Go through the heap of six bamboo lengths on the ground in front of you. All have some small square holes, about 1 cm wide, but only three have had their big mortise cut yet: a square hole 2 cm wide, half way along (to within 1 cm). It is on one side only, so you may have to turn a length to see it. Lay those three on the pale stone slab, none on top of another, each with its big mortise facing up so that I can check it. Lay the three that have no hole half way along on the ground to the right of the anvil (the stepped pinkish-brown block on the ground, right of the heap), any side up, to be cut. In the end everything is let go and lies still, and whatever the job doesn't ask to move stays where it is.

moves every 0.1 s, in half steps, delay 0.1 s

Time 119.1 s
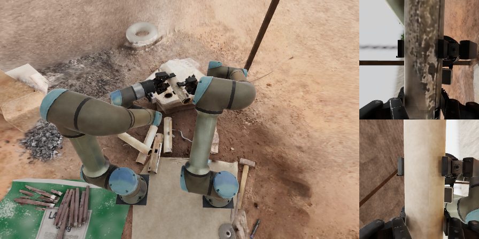C560 R494684400426450456457586474050 L492687419586509550493600496055

L488496493500500500529
R506504502502500500490 L469496483500500500517
R512508503506502500490 L453496476
R534528504522506505490 L431512471494496504500
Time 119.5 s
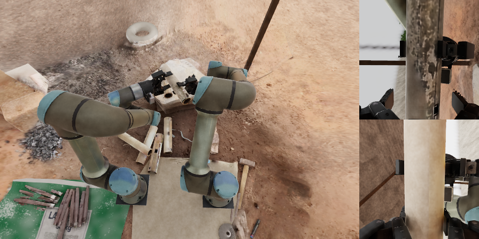C560 R494684400425450456457587475049 L489686418586509550493600495088

R550546502536510508490 L423530472486490507500
R576572499557514513490 L417568480473482517500
R588588498571516515490 L416594488465478522500
R602602499583514516490 L416622494457474530500
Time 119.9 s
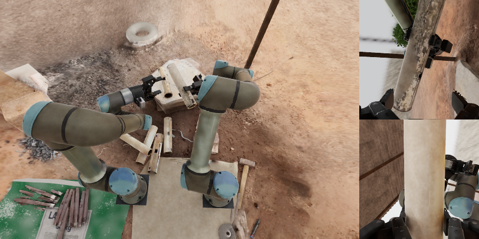C560 R504693400425459449451587502049 L475694413581521555487598483088

R604606499585512516490 L414634492452474534500
R608608501587510514490 L415642484450476538500
R608610503587508514490 L413642480450480538500
R612612507588502510490 L413638472450484540500
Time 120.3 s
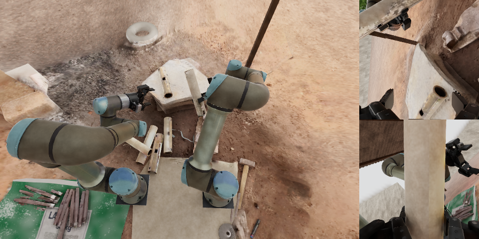C560 R523713400423483438445567550049 L459719411564554555472583452088

R612612507588498508490 L413636466450488540500
R616612509588494506490 L412632458450492542500
R618610511588492504490 L410630454450494542500
R619608515584488500490 L408626446448500542500
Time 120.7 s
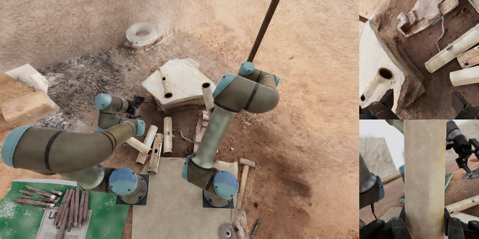C560 R544734402424516437442527577049 L444745405543583536458553426088

R621608516582484496490 L409624442446502542500
R623606518578480492490 L407618438444508539500
R627604518577478489490 L407612434444510539500
R629598520571474485490 L421590440450510532500
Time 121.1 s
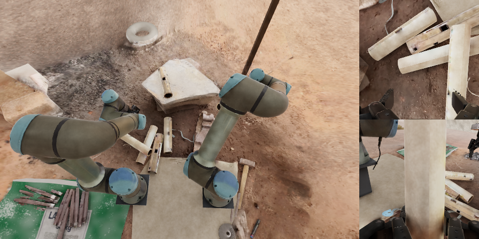C560 R567754405431550447434488574049 L427767394518598503447512416088

R631596520569472481490 L434570447459510526500
R633592520565470475490 L459542468475506515500
R635590520563468473490 L475524481486504507500
R639584520558466467490 L492508494
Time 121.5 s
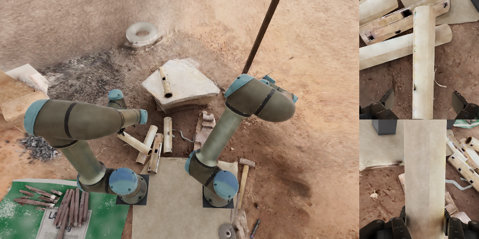C560 R591772409448578465419469551049 L416779385503598479443485419088

R641582518554466464490 L496504498
R643576517546466460490
R645574515542464456490
R628578510532468457490
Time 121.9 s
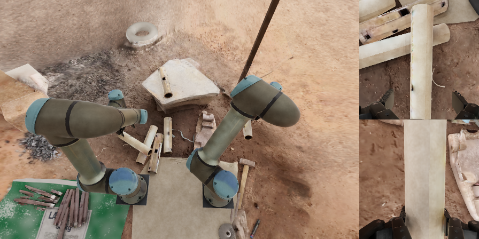C560 R617786413475596486405478521049 L415780384503597477443483420088

R610582505526474463490
R570590501515484475490
R546594498509490482490
R516588497502496492490
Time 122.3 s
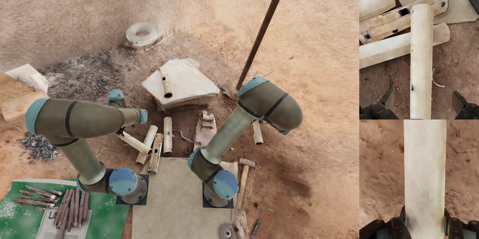C560 R636801414498600499400498504049 L415780384503597477443483420088

R506580496
R498558496
R500542498
R500522498
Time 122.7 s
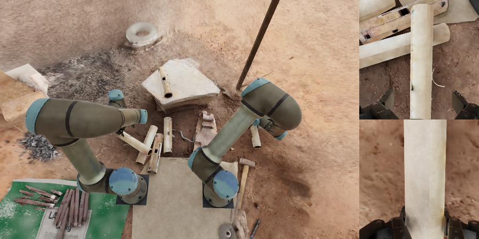C560 R637814414500600500400500503049 L415780384503597477443483420088

R500514498
R500506498
R500506498
R500504498
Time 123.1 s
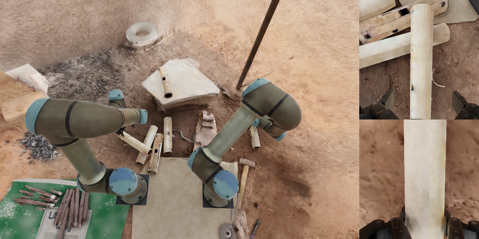C560 R637816414500600500400500503049 L415780384503597477443483420088

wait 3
R500502500500500500520 L500512498
R500500500500500500520 L500524494
R500498500500500500520 L501552486
R500496500500500500513 L503570482
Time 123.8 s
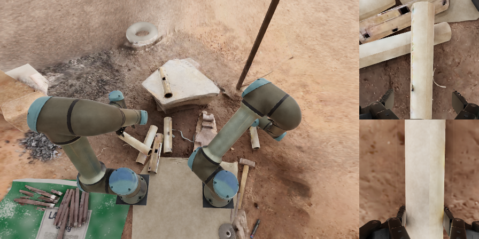C560 R637817414500600500400500503063 L415783384503597478443483420088

R500478500 L503582478
R500460502 L503578478
R500436500 L503568482
R500426500 L503556484
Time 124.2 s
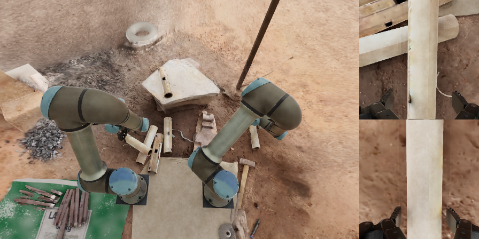C560 R637812414500600500400500503069 L415797381503597478443483420088

R500436500 L505544488
R500456500 L503538488
R498480500500500500518 L502526492
R498490500500500500518 L502518492
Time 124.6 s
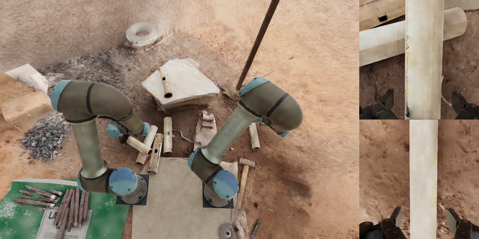C560 R637802414500600500400500503070 L416805379503597478443483420088

R498498500500500500517 L502506496498500500460
L502500498498500500460
L502498500500500500460
L502498500500500500460
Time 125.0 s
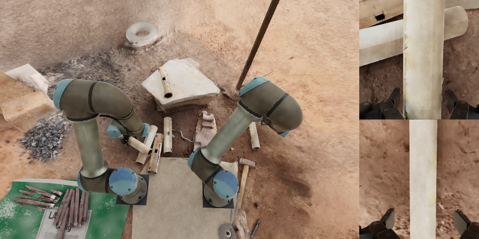C560 R637802414500600500400500503087 L416806378503597477443482420063

L502498500500500500460
L502498498500500500460
L502500500500500500460
L502500500500500500460
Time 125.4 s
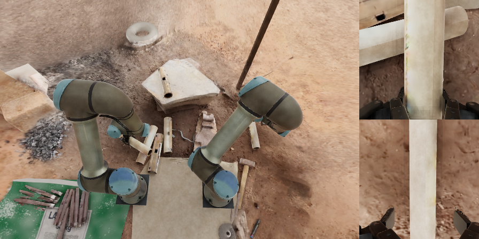C560 R637802414500600500400500503087 L416806378503597477443483420052

hold
hold
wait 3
R498486500 L500494500
R498472500500502502500 L498486500
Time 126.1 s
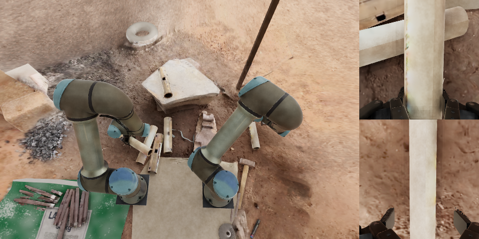C560 R637801414500600500400500503087 L416806378503597477443483420052

R476452501493508512500 L498462500
R456442502489516520500 L498444502
R416428502476528533500 L509416512506498496490
R390426499466536542500 L521400521512498495490
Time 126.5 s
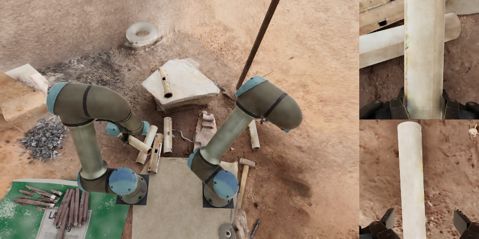C560 R631793414491599494401492510087 L416799379503597477443483420052

R366422496452544546500 L544388542527494487490
R360424494446548546500 L562388553535494482490
R358420491438548539500 L581390570545492474490
R360420490432546537500 L591390574549494470490
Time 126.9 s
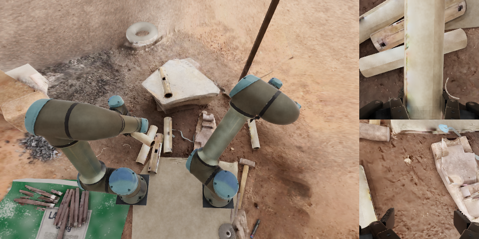C560 R607778412459587472414473543087 L425779386512599494445502417052

R364416490427540529500 L595390574552496468490
R370414490423538524500 L593388570550498466490
R376410490419532518500 L593384566548502466490
R380406493417530514500 L593380562546504464490
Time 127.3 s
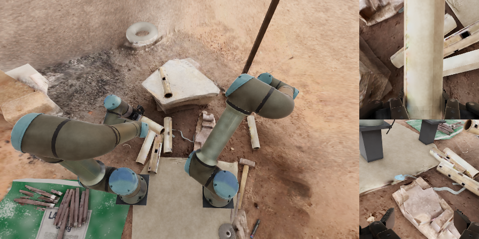C560 R582762410435559451433487573087 L442758400532591526451539422052

R386406495416524508500 L594376556546506464490
R388404497414522506500 L592374552544508464490
R394406499412516502500 L592372546544512464490
R398404501412512500500 L592372544544514464490
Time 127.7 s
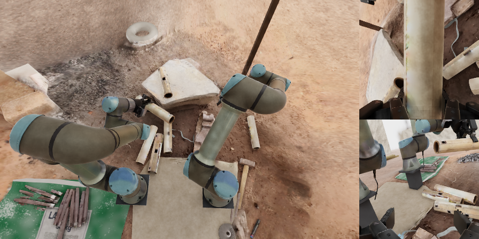C560 R561744409424524439445527579087 L459735410553570548461570440052

R402406504412506496500 L592368538544516464490
R404406506410504494500 L591366532542518464490
R407408510410498492500 L589366526542522464490
R411408512410496492500 L587366522542524466490
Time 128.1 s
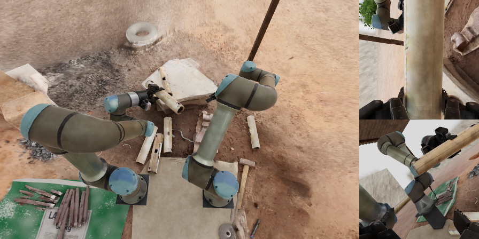C560 R542726409422490439449568553087 L476711417571541557475591466052

R413410516412490490500 L575384513537522472490
R413412516412488490500 L564400507533520475490
R423424516422486490500 L542436504523514483490
R435436517430486491500 L528458503515510489490
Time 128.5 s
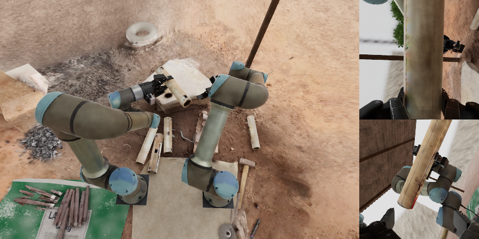C560 R526709412424462448453588505087 L489690419584514552490599491052

R455458514452488494500 L512484501506504496490
R467472511466492496500 L506494500
R486490505486496497500
R494498502494500498500
